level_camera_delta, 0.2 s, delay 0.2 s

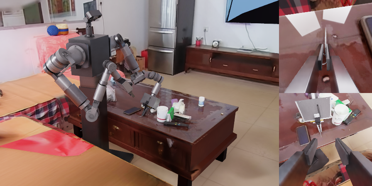R -56 662 1775, 52 81 28, 49 -1 -87, 35. L 31 856 1868, -45 82 -36, -63 0 78, 5. Camera 873, 0 34 94, 100 0 0

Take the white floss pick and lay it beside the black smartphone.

R500500500500500500501 L500500500500500500528
